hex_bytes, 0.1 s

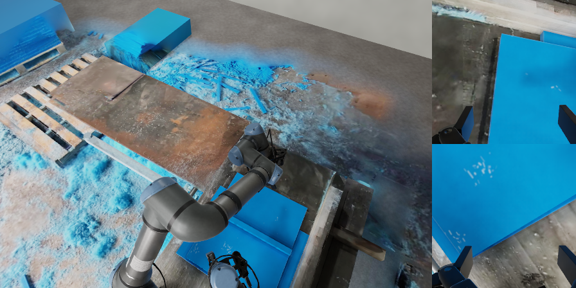R -1 1058 137, -8 98 19, 40 20 -89, 87. L 291 1056 520, 44 80 -40, -41 -22 -88, 86. Camera 1216, 0 82 57, 100 0 0

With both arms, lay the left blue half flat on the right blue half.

done
